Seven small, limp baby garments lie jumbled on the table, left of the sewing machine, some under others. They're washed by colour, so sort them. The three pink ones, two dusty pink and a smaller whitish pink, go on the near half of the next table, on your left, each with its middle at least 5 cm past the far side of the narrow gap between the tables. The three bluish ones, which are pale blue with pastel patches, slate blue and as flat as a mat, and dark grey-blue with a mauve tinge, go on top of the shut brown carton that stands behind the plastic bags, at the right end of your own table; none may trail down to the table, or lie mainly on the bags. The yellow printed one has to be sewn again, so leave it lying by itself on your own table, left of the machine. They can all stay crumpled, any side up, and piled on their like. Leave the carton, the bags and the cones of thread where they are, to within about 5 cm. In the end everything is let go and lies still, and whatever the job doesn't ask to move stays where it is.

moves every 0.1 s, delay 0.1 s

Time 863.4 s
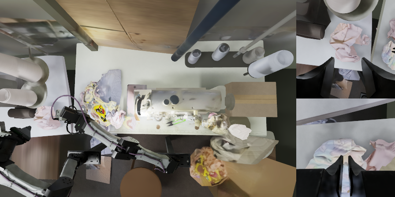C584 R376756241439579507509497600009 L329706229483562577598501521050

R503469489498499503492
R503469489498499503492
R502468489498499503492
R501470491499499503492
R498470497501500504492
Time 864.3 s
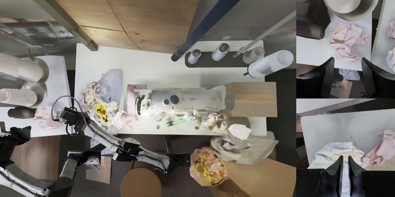C584 R381752237442581502508503600009 L329706229483562577598501521050

R489489506504500505492
R489490507504500505492
R490491507504500505492
R492493506504500504492
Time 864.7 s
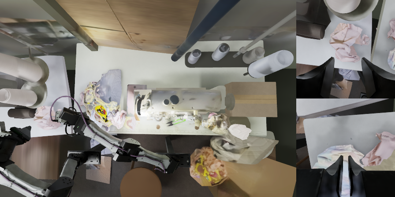C584 R380750237440580503508503600009 L329706229483562577598501521050

R495498505503500502492
R497499503
R499500503
R500501502
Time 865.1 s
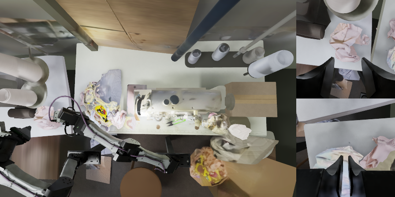C584 R378748238437578504508501600009 L329706229483562577598501521050

R501503502
R501503501
R501503501
R501503500
R501503500
R501503500
R501503500
R501503500
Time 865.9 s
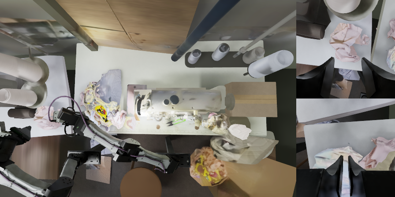C584 R377748238437578505508500600009 L329706229483562577598501521050

R500489498499501502492
R500476496500503504492
R500461494500505505492
R500446492500507507492
R506434490500509508492
R512427489499511508492
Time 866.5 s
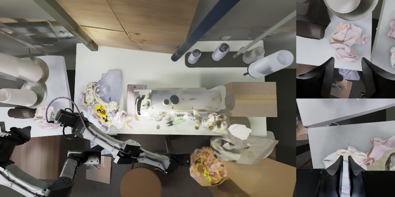C584 R377741237435575508510499599009 L329706229483562577598501521050

R523423488499514507492
R532427487498515504492
R536441487497515501492
R534453488496515500492
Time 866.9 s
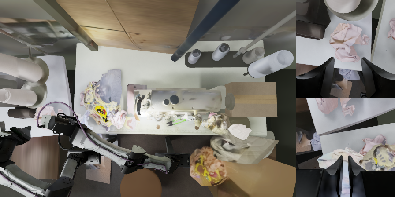C584 R380715235427567517521497598009 L329706229483562577598501521050

R526477491495511498492
R518493494495508497492
R512502496495505496492
R509504496496504496492
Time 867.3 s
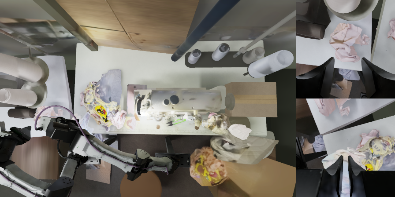C584 R386705233428566523529498596009 L329706229483562577598501521050

R507502496496503497492
R505502497497502498492
R503502498
R502503499
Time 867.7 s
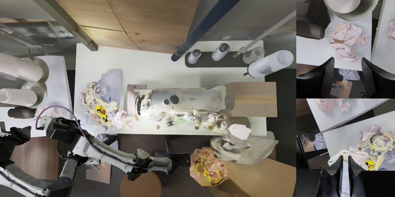C584 R388705233430568523531500595009 L329706229483562577598501521050

R501502499
hold
hold
hold
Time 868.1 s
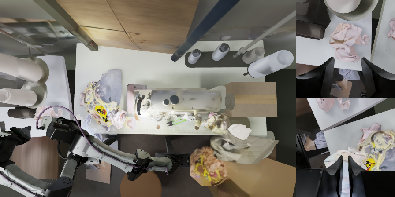C584 R388705232431569523532501595009 L329706229483562577598501521050

hold
hold
hold
hold
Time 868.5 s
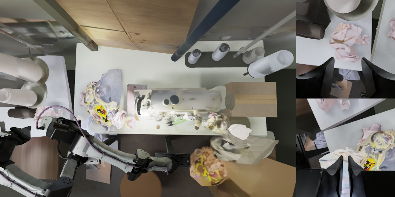C584 R388705232431569523532501595009 L329706229483562577598501521050

hold
hold
hold
hold
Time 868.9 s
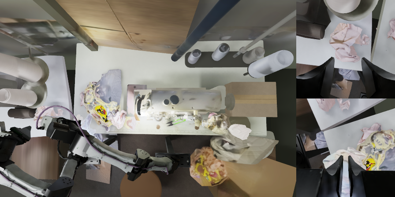C584 R388705232431569523532501595009 L329706229483562577598501521050

hold
hold
hold
hold
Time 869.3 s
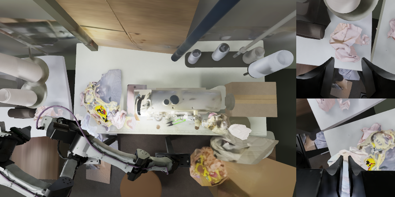C584 R388705232431569523532501595009 L329706229483562577598501521050

hold
hold
hold
hold
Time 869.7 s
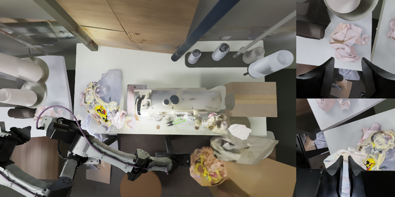C584 R388705232431569523532501595009 L329706229483562577598501521050

hold
hold
hold
hold
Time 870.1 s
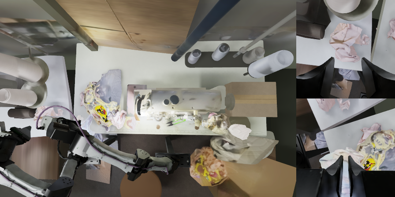C584 R388705232431569523532501595009 L329706229483562577598501521050

hold
hold
hold
hold
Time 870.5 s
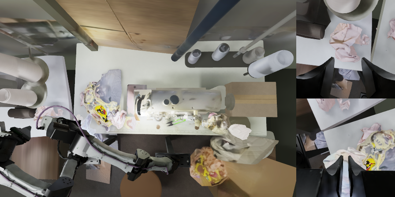C584 R388705232431569523532501595009 L329706229483562577598501521050

hold
hold
hold
hold
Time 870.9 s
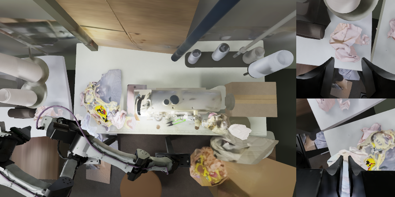C584 R388705232431569523532501595009 L329706229483562577598501521050

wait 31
R511491501500504501492
R523481502501507502492
R534468503502510503492
R540443505504512507492
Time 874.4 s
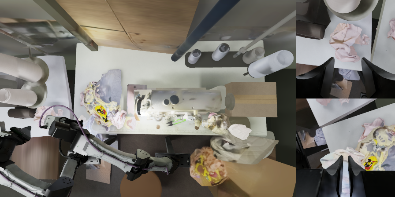C584 R390711232435573522533501594009 L329706229483562577598501521050

R542427506507513511492
R537438507506512509492
R540450507504513506492
R541459508502513504492
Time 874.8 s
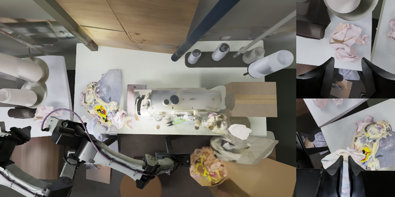C584 R398697232432567530540500592009 L329706229483562577598501521050

R547462507501514503492
R543465505501512502492
R546460503502513503492
R547458501502513503492
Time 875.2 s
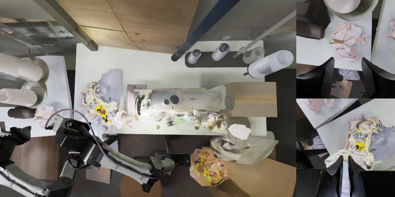C584 R406690235434565537549499587009 L329706229483562577598501521050

R552455502502514503492
R546460502502512503492
R547456502503512505492
R549453500504512506492
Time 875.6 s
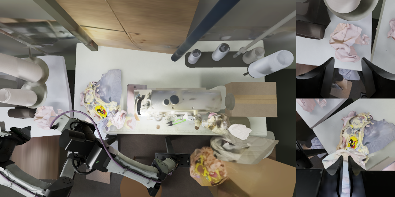C584 R415684236437564543556499583009 L329706229483562577598501521050

R554448500505513506492
R547453499505511506492
R548453498505511506492
R550456497505511506492
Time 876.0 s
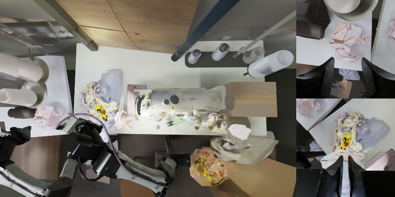C584 R424675237439561550563499578009 L329706229483562577598501521050

R554454498506512507492
R548458497506510506492
R549456495507510507492
R550457494507509507492
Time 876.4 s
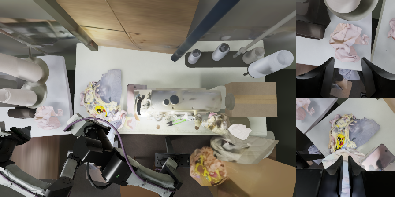C584 R433667238440557557568499573009 L329706229483562577598501521050

R554456495508510508492
R547461495507509507492
R548461493508509507492
R549463493508509506492
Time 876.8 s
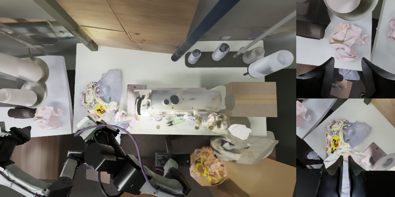C584 R443658238441550563573499569009 L329706229483562577598501521050

R553461495508510506492
R547465494507508505492
R549466492507509505492 L509501502499502500500
R552468491507510504492 L518501504498504500500
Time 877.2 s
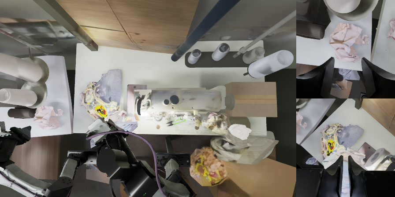C584 R453651240444544570578500563009 L329706229484562577598501521050

R558468491507511504492 L526502505497505500500
R549470489507509504492 L521503502497503499500
R551474488507510503492 L526505501495503499500
R552478488506511503492 L532507503493504498500
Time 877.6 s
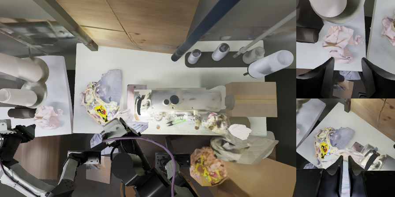C584 R464646241449540577584501555009 L336705232488563577599502513050

R559480490505514502492 L541508505492506498500
R548483489504511502492 L530507501494503499500
R546486487503511501492 L528508499493501499500
R548489488503512501492 L530509500493501499500
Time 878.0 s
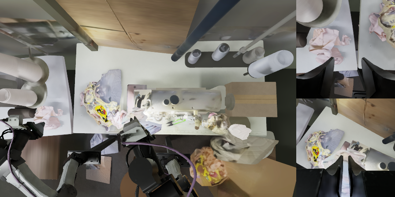C584 R478642243460537584590501543009 L348706235496566575600502503050

R555489488503514500492 L539509504492504499500
R543488485503510501492 L526507501493501499500
R540491484503509500492 L524508499493500500500
R540492485502509500492 L526510499493500500500
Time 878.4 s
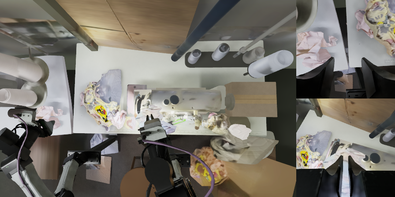C584 R492642245474537589596500528009 L361707237503570571600501494050

R548492486502513500492 L536511500492502501500
R534493484502508500492 L525510498494500501500
R532492483503507501492 L521511497494498501506
R536491482503508501492 L523514496494498502506
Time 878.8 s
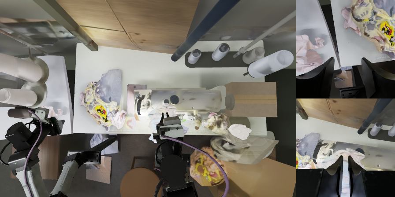C584 R504642247487538592599500514009 L373709239509574567599500486051

R545491482503511500492 L531516497493500503500
R530493483502507500492 L523512498495498502500
R527494483502505500492 L519512498496496503506
R529493483502506500492 L521515498495496503506
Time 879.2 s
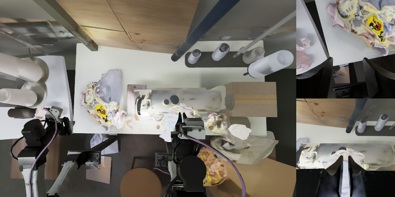C584 R518642248501537593600500499009 L384713237513578561598500480056

R539493483503509500492 L529519497495499503500
R525493485503505499492 L520514501497497503500
R523494486503504499493 L519515503497496503505
R525494487503505499493 L523516505497497503505
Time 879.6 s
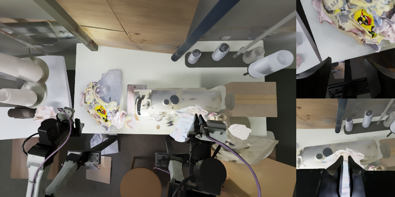C584 R532642246513538592599501486009 L394718235515582555597500475062

R535495487503508499493 L531519504496499503500
R524492490503504499493 L522515506498497503500
R524493493503503498493 L522514507499497503506
R527492495504504498493 L525515507499497503506
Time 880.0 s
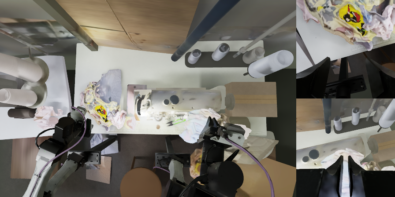C584 R543643244523539589597501475009 L404723233515586548596500471066

R535491493504507497493 L533518506498499503500
R525490495504505497493 L524515507499498502500
R526493498504504497493 L518510509501496501500
R530494499504505497493 L514507510502496501500
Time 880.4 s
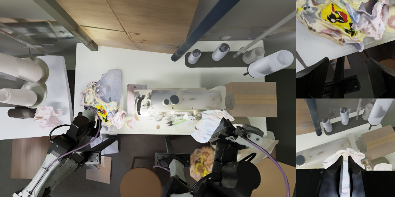C584 R555644243532540586594502465009 L413728232515589543594500467071

R538494497504508497493 L516508508502498501500
R528494499503505497493 L513507509502498502500
R528499502502505498493 L510504509502497501500
R529503502502505498493 L509504510502497501500
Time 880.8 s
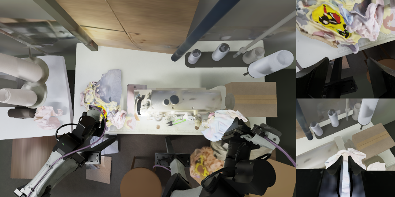C584 R566646243540540582590502456009 L417730231515590541594500466071

R536506501502507498493 L510503510503498501500
R529502501502506498493 L509501510503498501500
R529503504502506498493 L509501510503498501505
R530507505502506498493 L509501511503498501505
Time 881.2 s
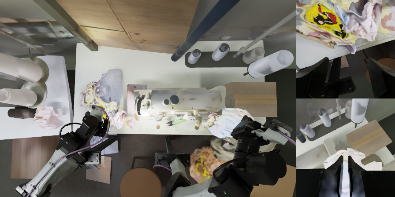C584 R576651245544543579587503450009 L420732230514591539594500466072

R536514504501508499493 L511501511503499500500
R530509502501508498493 L510499512504498500500
R531508504501508498493 L511498512504498500500
R532509504501509498493 L512499511504499500500
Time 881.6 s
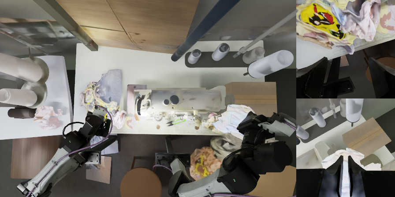C584 R584659248546546576584503446009 L421734230514592538594500465075

R537514504500510499493 L513499512504499500500
R531512502500509500493 L511498512504498500500
R532513502500510500493 L512498513504498500500
R533513502500510499493 L513498513504498500500
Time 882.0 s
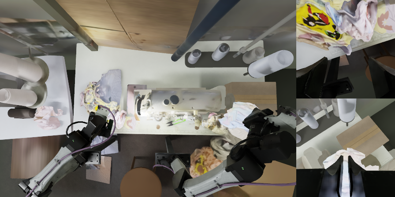C584 R592666252550549571581503442009 L424735230514592536593500464075

R538516502500511500493 L514498512504499500500
R532512500501510500493 L512498512504499499500
R533515501500510500493 L508496512504498499500
R533515501500510500493 L506495513505498499500
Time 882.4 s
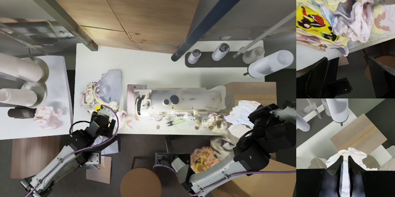C584 R601674255553553566577503436009 L426736230514593535593500463075

R538516503500511500493 L506495512504498499500
R532513501500510500493 L506496512504498500500
R533513500500510500493 L506496512504498500500
R534509500500510498493 L504497511504498500500
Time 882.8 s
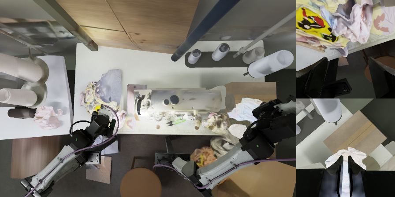C584 R609683258555557561573503432009 L427736231514592536593500463075

R539510502500511498493 L502498507503499500500
R534503500501510498493 L501499504
R534502500501510498493 L500499502
R535502500501511497493
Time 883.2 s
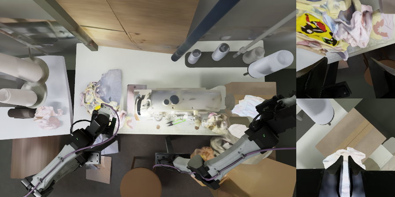C584 R618693261557562555569502427009 L427735233514591539594501465075

R539505501501511498493
R532504499501510498493
R532509498500510499493
R531511498500510499493
